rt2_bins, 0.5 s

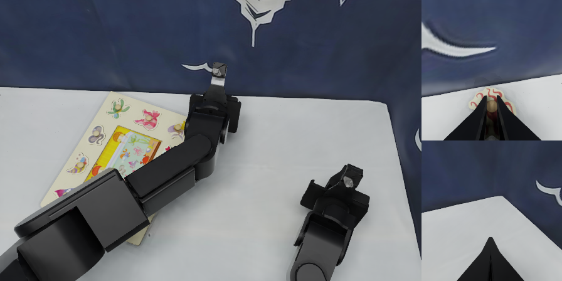R 395 -262 79, 87 -41 -26, -43 -90 1, 0. L 579 -28 36, 80 -15 -59, -18 -98 0, 12. Camera 96 -21 747, 47 1 -88, 3 -100 0

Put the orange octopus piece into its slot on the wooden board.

0 128 128 128 128 128 128 255 110 157 136 131 133 56 255
